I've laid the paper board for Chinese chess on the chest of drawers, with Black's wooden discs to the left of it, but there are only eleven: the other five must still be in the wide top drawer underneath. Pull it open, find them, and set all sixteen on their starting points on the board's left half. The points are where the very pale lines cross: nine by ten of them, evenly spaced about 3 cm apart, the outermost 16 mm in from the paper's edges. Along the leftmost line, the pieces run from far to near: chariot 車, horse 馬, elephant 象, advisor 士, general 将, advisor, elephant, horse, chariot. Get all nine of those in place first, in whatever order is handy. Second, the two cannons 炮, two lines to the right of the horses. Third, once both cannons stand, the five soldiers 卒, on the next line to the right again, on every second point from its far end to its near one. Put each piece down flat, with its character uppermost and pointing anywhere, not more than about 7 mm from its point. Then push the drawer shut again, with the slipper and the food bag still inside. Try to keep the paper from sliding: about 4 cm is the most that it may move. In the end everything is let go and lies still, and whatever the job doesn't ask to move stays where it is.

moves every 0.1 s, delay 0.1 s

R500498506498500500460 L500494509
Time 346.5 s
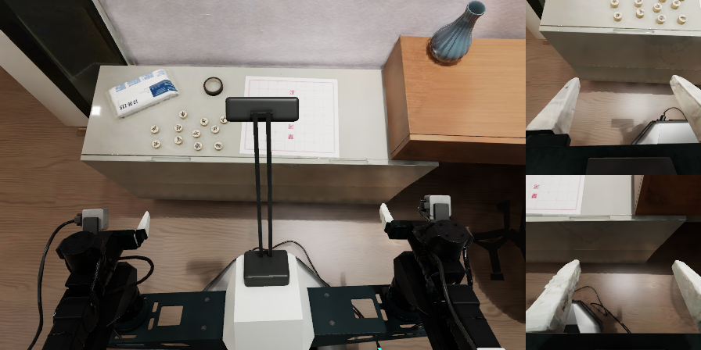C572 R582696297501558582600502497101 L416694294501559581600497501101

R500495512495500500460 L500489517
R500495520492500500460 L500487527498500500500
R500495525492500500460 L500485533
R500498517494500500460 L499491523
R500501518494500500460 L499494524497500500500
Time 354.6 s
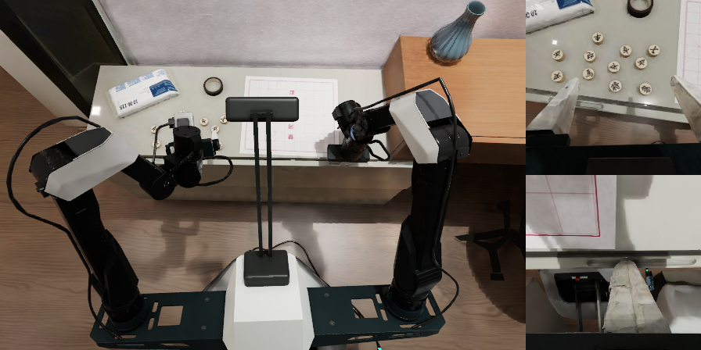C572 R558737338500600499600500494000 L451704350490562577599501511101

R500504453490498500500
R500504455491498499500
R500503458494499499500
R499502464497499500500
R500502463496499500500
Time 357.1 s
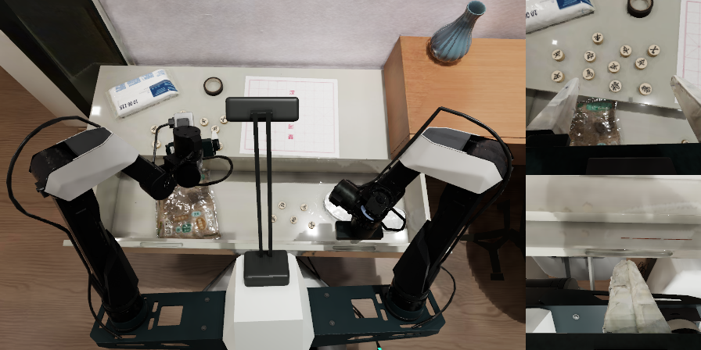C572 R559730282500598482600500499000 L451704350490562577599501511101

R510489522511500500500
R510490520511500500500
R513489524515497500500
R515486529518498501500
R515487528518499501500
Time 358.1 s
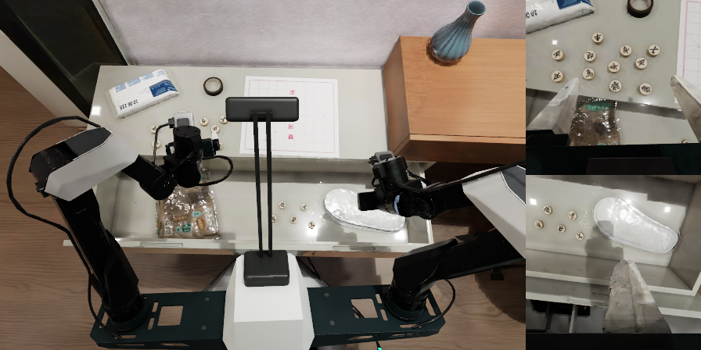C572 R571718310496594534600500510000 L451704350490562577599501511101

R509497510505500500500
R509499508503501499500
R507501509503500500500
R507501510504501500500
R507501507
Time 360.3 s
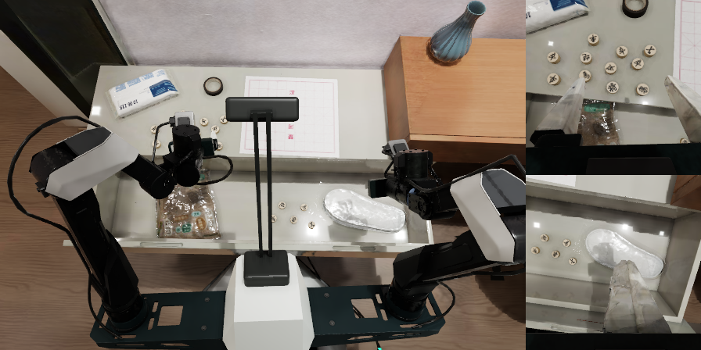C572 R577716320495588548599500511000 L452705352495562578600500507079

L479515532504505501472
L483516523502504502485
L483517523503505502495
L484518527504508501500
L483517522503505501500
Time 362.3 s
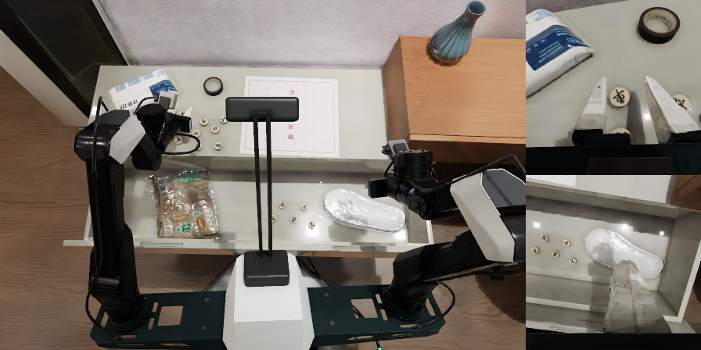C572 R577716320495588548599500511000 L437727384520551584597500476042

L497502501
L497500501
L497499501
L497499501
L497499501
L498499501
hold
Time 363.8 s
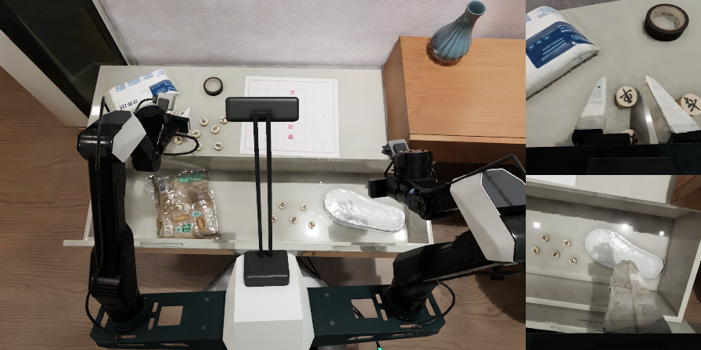C572 R577716320495588548599500511000 L435730385520549585597501477042

L500513499
L500508499500500500474
L500503500500500500474
L500501500500500500485
L500500500500500500492
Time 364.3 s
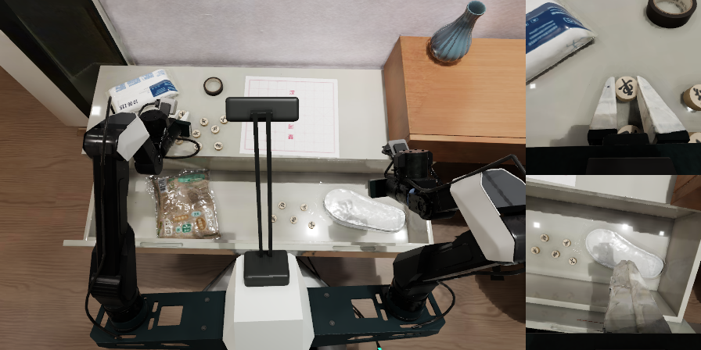C572 R577716320495588548599500511000 L435734384520550584597501477024

L500500500500500500492
L500501499500500500492
L500488500
L500476499
L513473508
L526480515
L538490518
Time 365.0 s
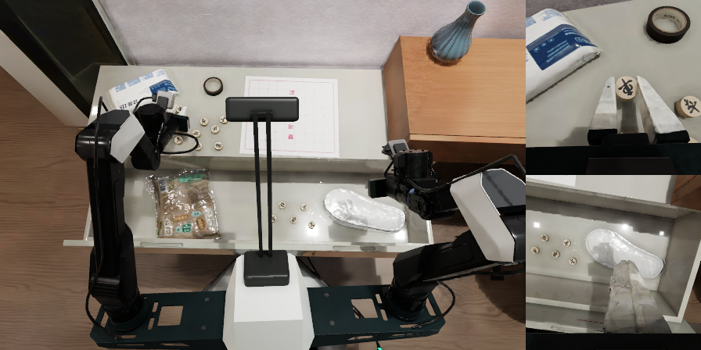C572 R577716320495588548599500511000 L436727386518550585598502478024

L540493518
L537493517
L537493517
L537494517
L537494517
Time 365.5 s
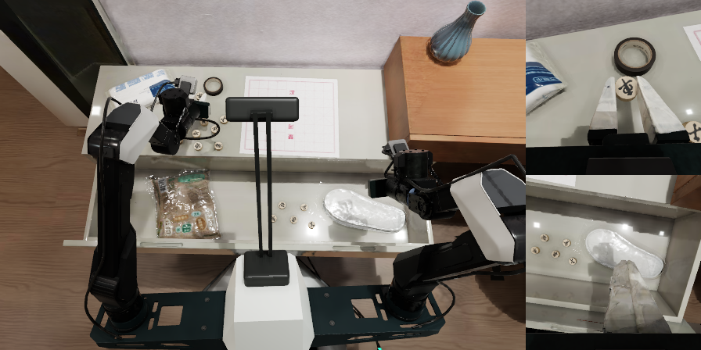C572 R577716320495588548599500511000 L452724395519550585597501478024

L538495517
L538496517
L536496515
L536497515
L536497517
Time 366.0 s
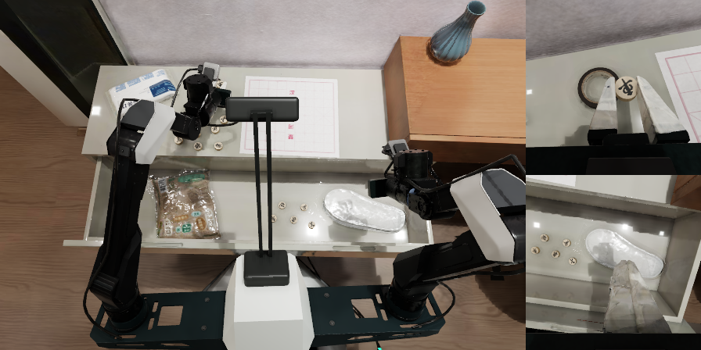C572 R577716320495588548599500511000 L468722404519550585597501478024

L529498512
L529499511
L530500513
L533501514
L530504511
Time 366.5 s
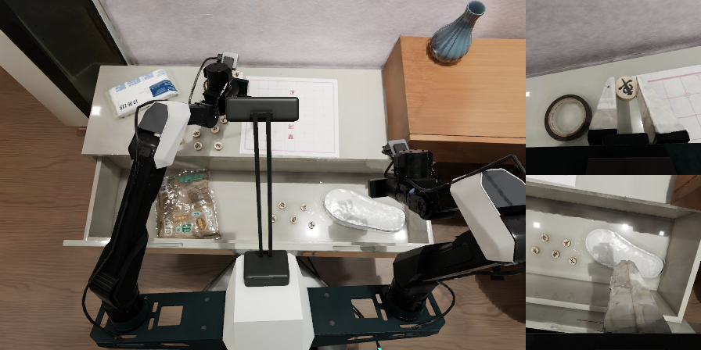C572 R577716320495588548599500511000 L480721411519550585597501477024

L520504506
L516504505
L515505505
L515503505
L511504501
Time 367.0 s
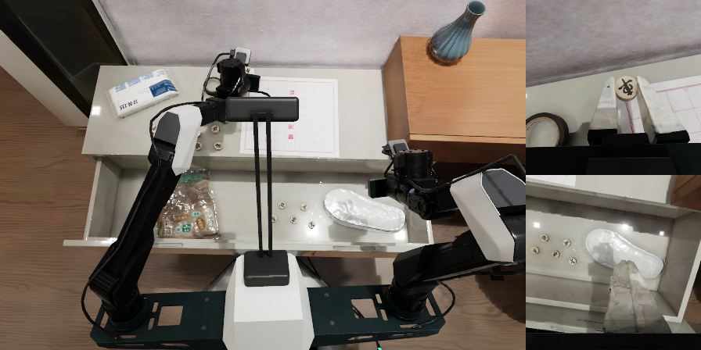C572 R577716320495588548599500511000 L487723415519550585597501477024

L506506499
L502506499
L501506500
L500507500
L500508500
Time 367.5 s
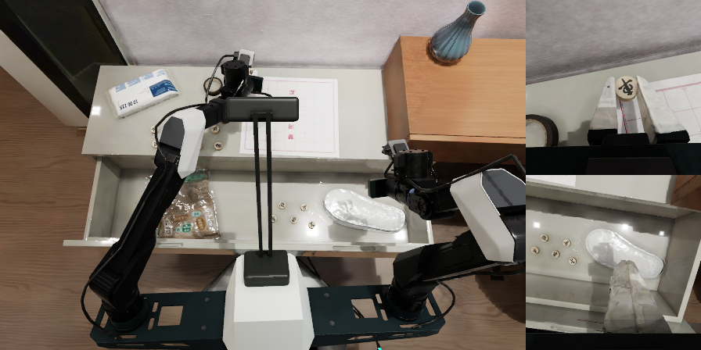C572 R577716320495588548599500511000 L489726415520550584597501477024

L498507501
L498504501
hold
hold
hold
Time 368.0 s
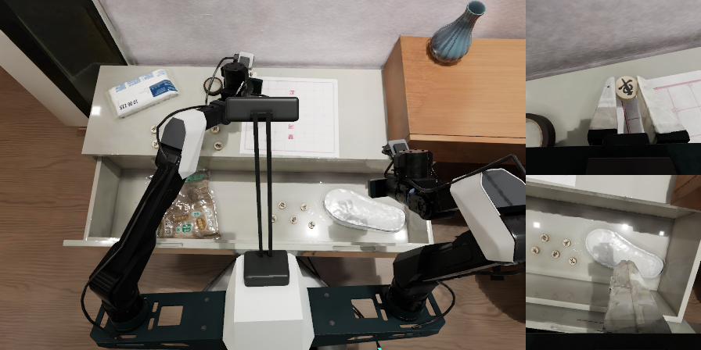C572 R577716320495588548599500511000 L489728415520550584597501476024

L499506501
L498514501
L497517500
L498516499
L500508500499500500514
L500502501500500499510
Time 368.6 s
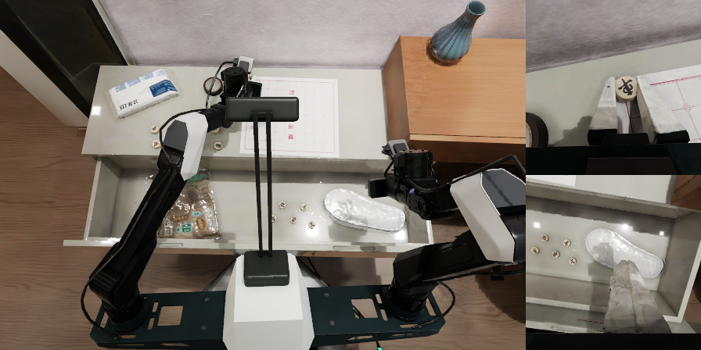C572 R577716320495588548599500511000 L488733416520550584597501476025

L500500500500500499506
hold
hold
hold
L499487500
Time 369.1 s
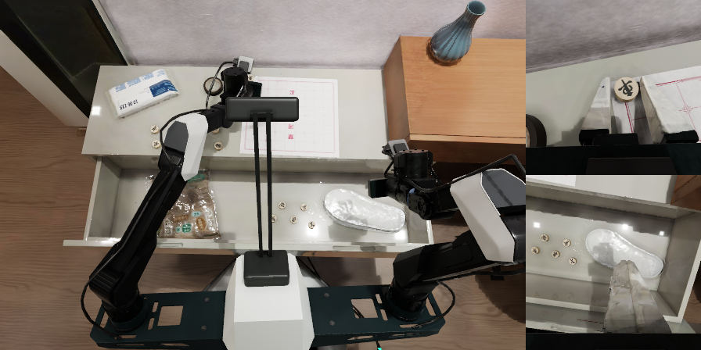C572 R577716320495588548599500511000 L488733416521550584597500476034

L500475500
L497470498500500500507
L494475494500501500507
L491484486498502500505
L488489482498502501500
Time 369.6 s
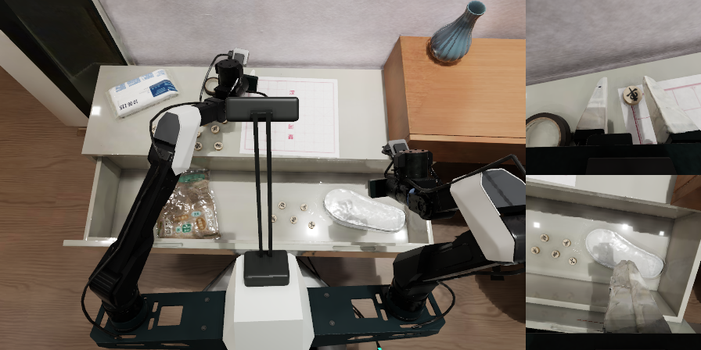C572 R577716320495588548599500511000 L485724415520550584597500476040

L482491478497502501500
L479492476497502501500
L473495474496502501500
L471496473496503501500
L478498480497502502500
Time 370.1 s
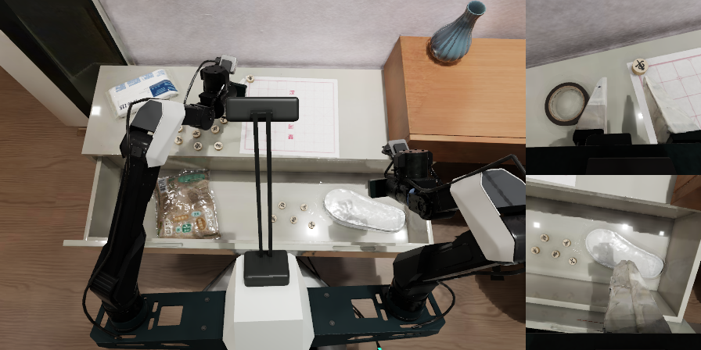C572 R577716320495588548599500511000 L477721404524555580596500472040

L478499480497501502500
L477500476496502501500
L475502475496502502500
L473499476497502502500
L473501474497502501500
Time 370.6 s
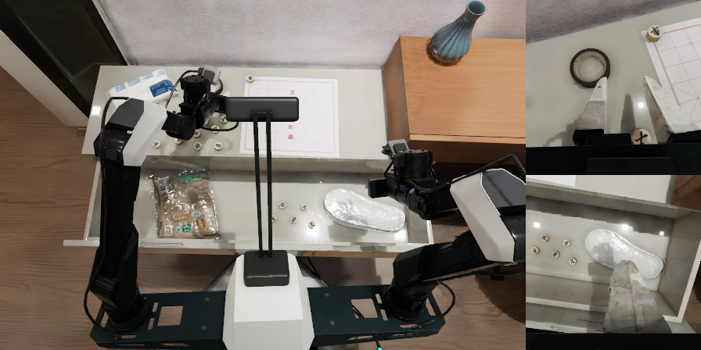C572 R577716320495588548599500511000 L466721393525560576595500469040

L471502473497502502500
L472503473
L472503473
L472504472
L471505472
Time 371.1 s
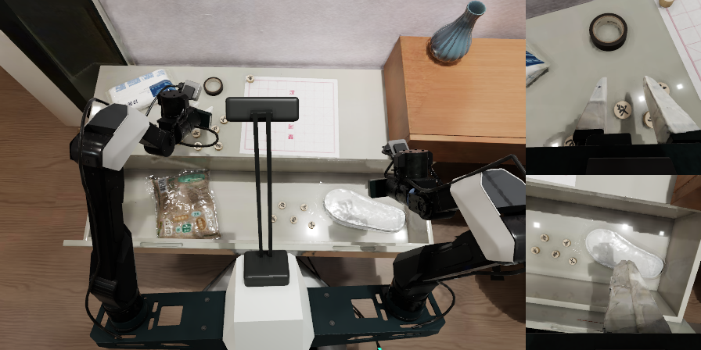C572 R577716320495588548599500511000 L453722381526562574594500466040

L471505472
L472505473
L474505475
L478505479
L482505483
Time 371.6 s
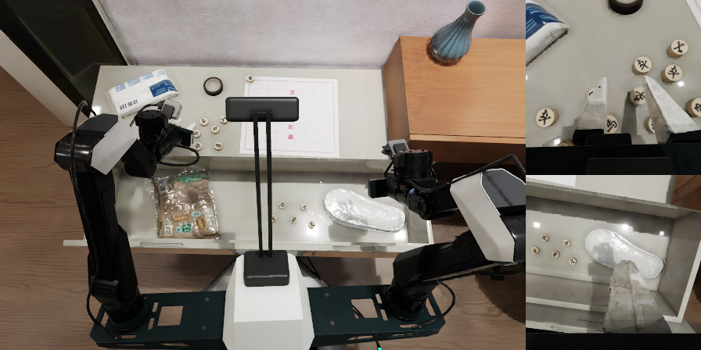C572 R577716320495588548599500511000 L441724369526562574594500466040

L486504486
L489503488
L491502491
L493502493
L496504497
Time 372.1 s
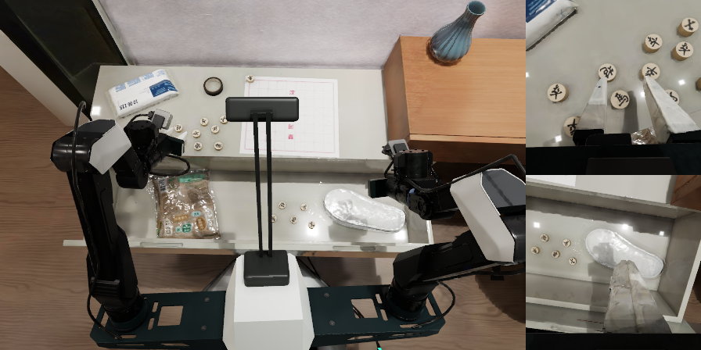C572 R577716320495588548599500511000 L435725363526562574594500467040

L499506499
L500509499
L500511498
L500509498
L500505498
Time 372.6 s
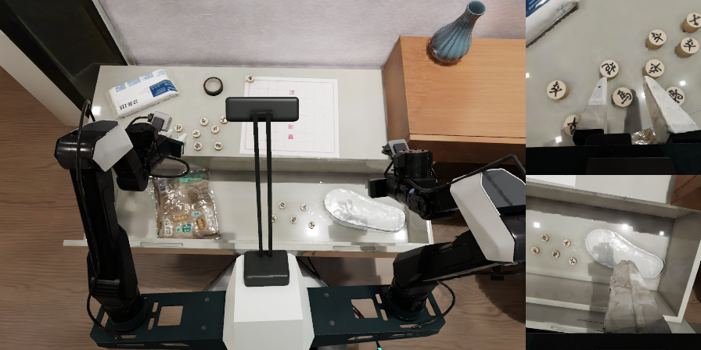C572 R577716320495588548599500511000 L434727363526562574594500467040

L500502499
hold
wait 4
L498505498
L495508497
L495513497
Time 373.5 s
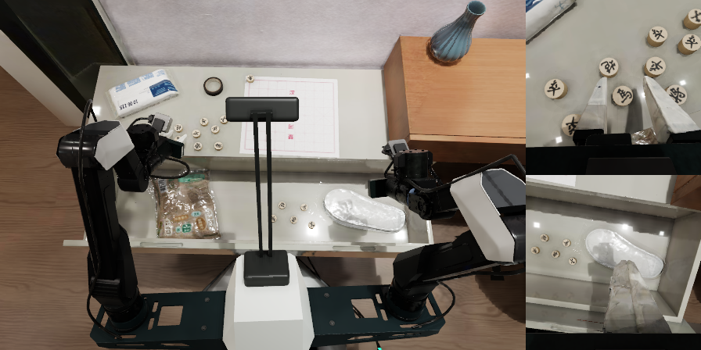C572 R577716320495588548599500511000 L434729362526562574594500466040

L498515498
L500514499
L500512499
L500506500500500500475
L500502500500500500475
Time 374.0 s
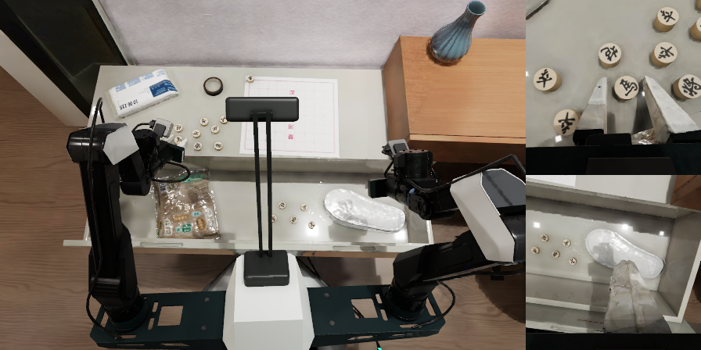C572 R577716320495588548599500511000 L433734362526563574594500467036

L500499501500500500485
L500499501500500500493
L500498501501500500493
L500499500500500500492
L500487501
L500474501
L509466510
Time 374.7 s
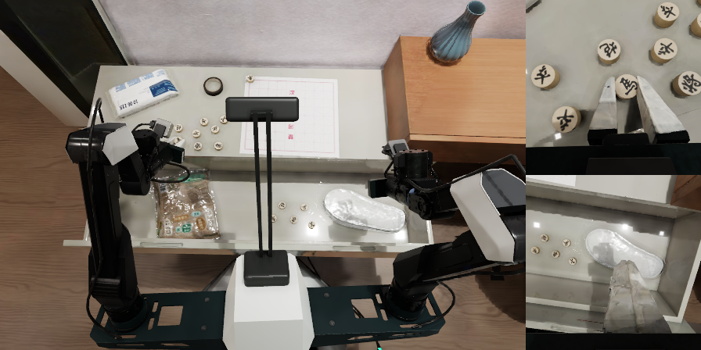C572 R577716320495588548599500511000 L433733361526564572594500467024

L519468517
L529477523
L532484525
L534488525
L525491517
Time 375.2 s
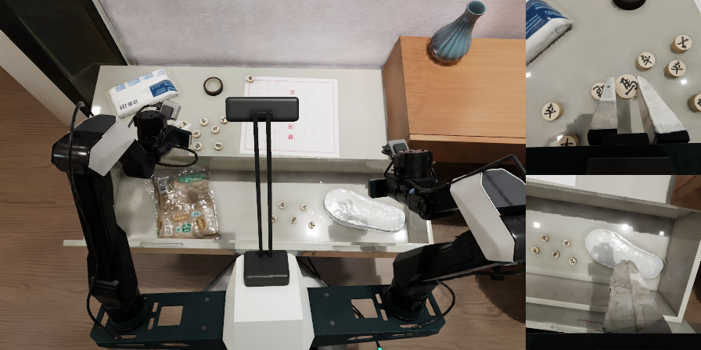C572 R577716320495588548599500511000 L443722371524563574594502467024

L525495517
L527497521
L534497525
L525497517
L525498517
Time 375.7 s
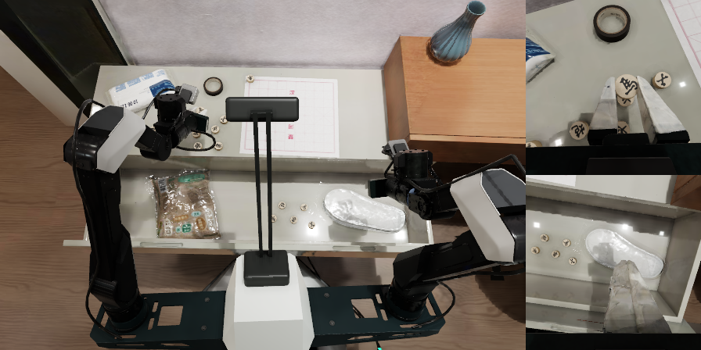C572 R577716320495588548599500511000 L453720379525563574594501467024

L528500520
L535499525
L525500516
L524500516
L527501520
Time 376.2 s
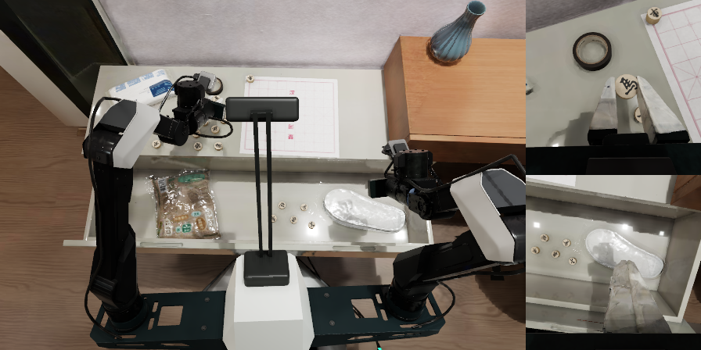C572 R577716320495588548599500511000 L464721388525563573594501467024

L531501522
L532503521
L532504522
L526502517
L525504516
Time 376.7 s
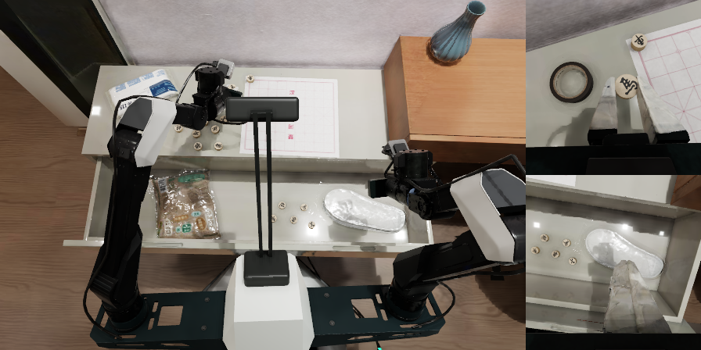C572 R577716320495588548599500511000 L476722399525563573594501467024

L525506517
L522504514
L519506509
L516506509
L515504509
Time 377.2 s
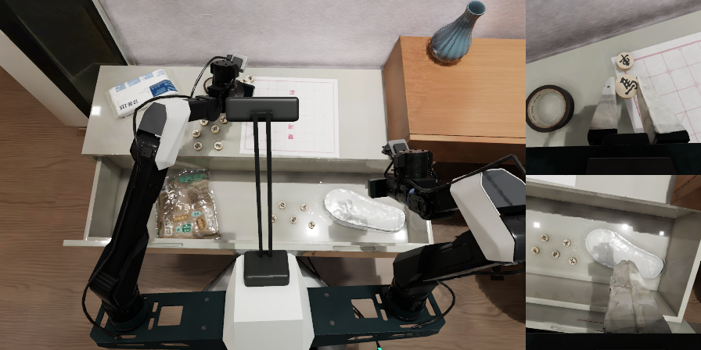C572 R577716320495588548599500511000 L485724405525563573594501467024

L513505506
L508506503
L503506502
L501507500
L500507501
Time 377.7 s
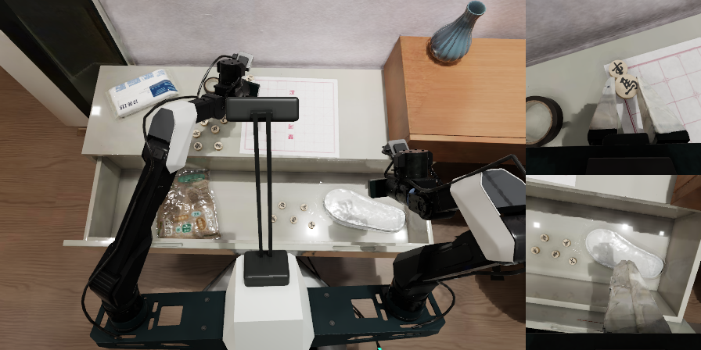C572 R577716320495588548599500511000 L488727408526563573594501466024

L499507501
L498507501
L498504501
hold
hold
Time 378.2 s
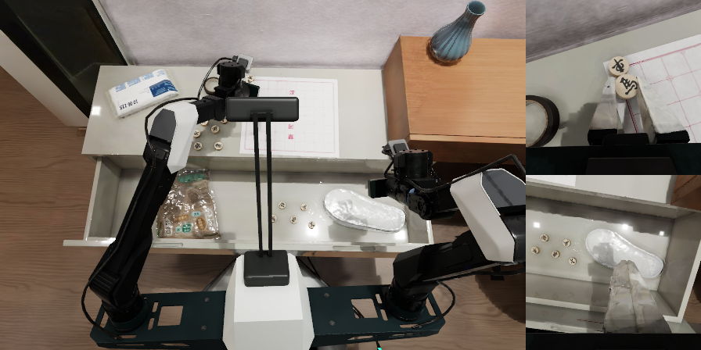C572 R577716320495588548599500511000 L488730408526563573594501466024

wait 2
L500505500
L500510499
L500513499
L500514498
L500508499500500500514
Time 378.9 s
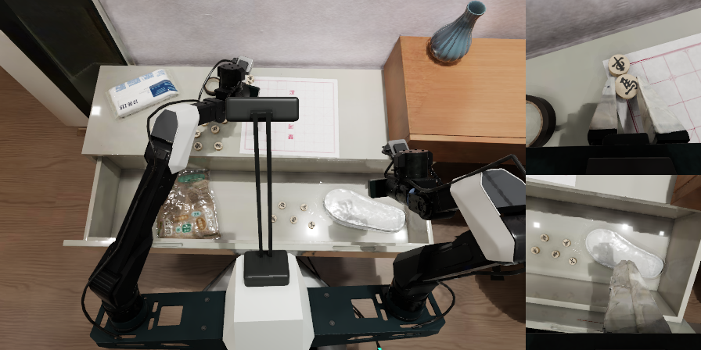C572 R577716320495588548599500511000 L488732408526563574594500466024

L500502500500500500510
L500500500500500500506
hold
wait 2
L500487500
L500475500
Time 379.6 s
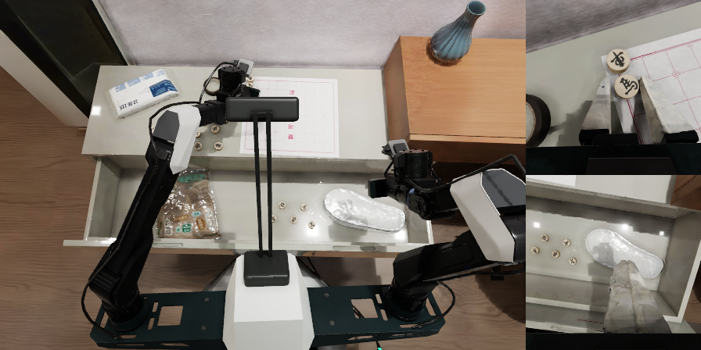C572 R577716320495588548599500511000 L488734408526563573594501466034

L498472494500500500507
L496478488500500499507
L494488477498502500505
L491491470498503501500
L488494465497504501500
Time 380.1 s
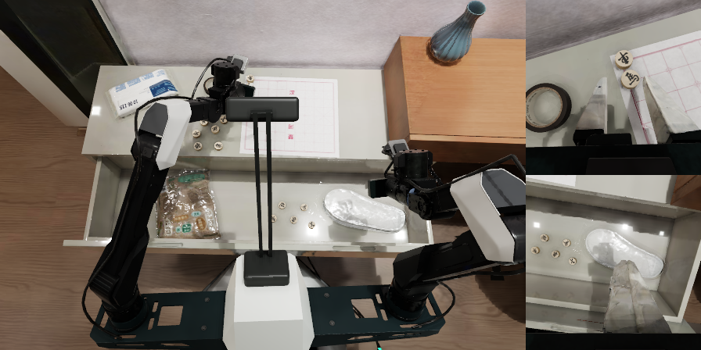C572 R577716320495588548599500511000 L484726403525564573594501466040

L487491464497505501500
L491493474497503501500
L490496474497503501500
L488498470498504501500
L487499469497504502500
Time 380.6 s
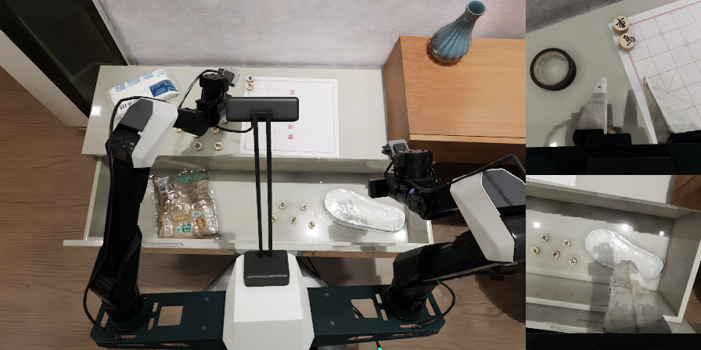C572 R577716320495588548599500511000 L478723389529567568592500461040

L487497470498502501500
L485497468
L486500469499502501500
L486501468
L484501467
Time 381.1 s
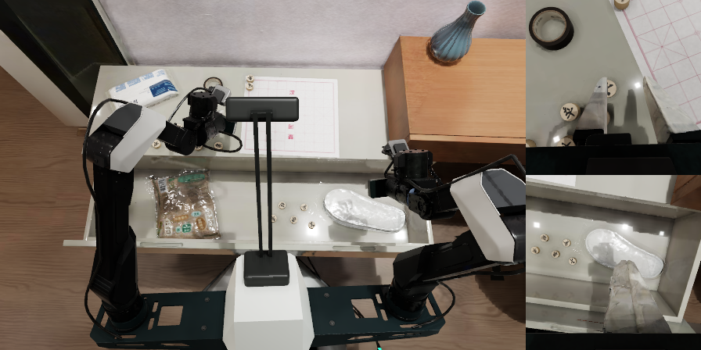C572 R577716320495588548599500511000 L472723374530570565591500458040

L485501469
L486503471
L488504475
L489504478
L492503482
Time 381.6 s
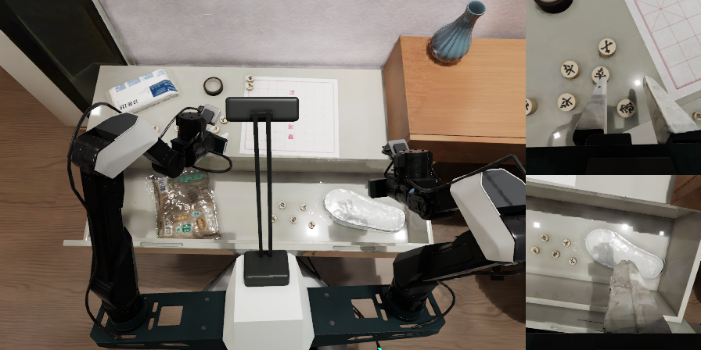C572 R577716320495588548599500511000 L466724361530570565591500457040

L493502486
L495501489
L497503494
L498506498
L499508500
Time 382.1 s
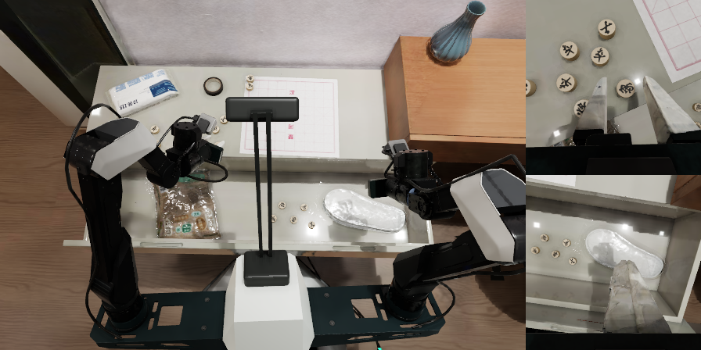C572 R577716320495588548599500511000 L463725356530569565591500458040

L499510499
L499510499
L499507499
L499505498
L499502499
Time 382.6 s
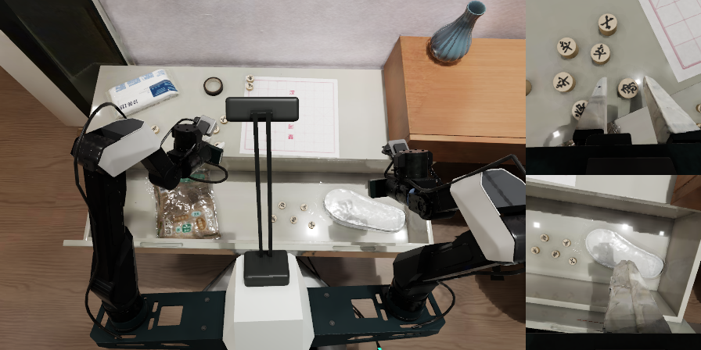C572 R577716320495588548599500511000 L463728356530569565591500458040

hold
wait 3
L502503500
L505506501
L505511500
L503513500
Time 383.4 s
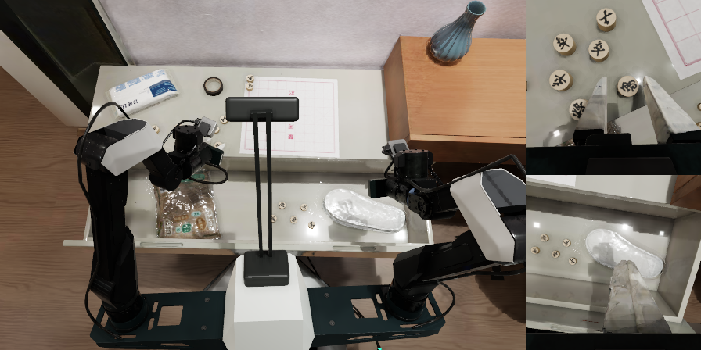C572 R577716320495588548599500511000 L463731356530570565590501457040

L501512500
L501510500
L500506501500500500475
L500502501500500500475
L500500501500499500485
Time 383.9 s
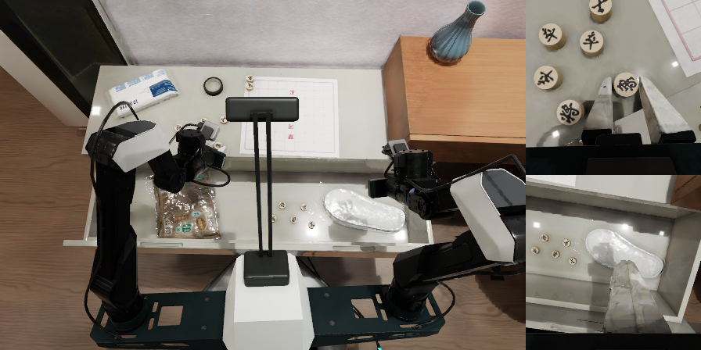C572 R577716320495588548599500511000 L464735355531570564590500457027

L500500501500499500492
L500500501500500500492
L500500501500500500492
L500487501
L500474501
L508473514
L518478529
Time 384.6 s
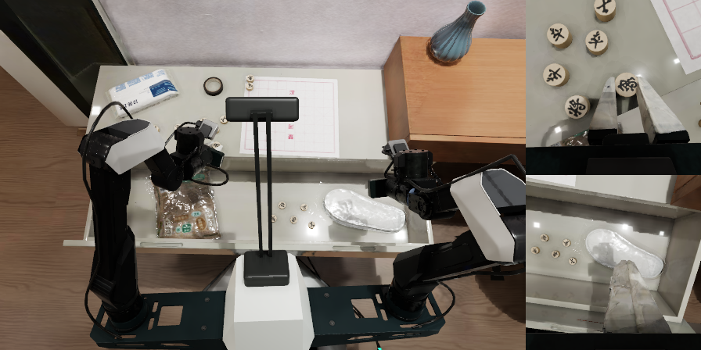C572 R577716320495588548599500511000 L463731356529571564590501457024

L515490522
L515495521
L517496526
L521494531
L521493532
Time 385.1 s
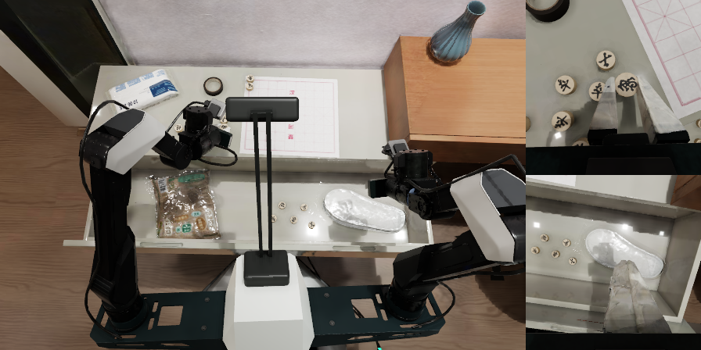C572 R577716320495588548599500511000 L470727369529570565591501458024

L522495532
L519497528
L519497528
L520498530
L517498524
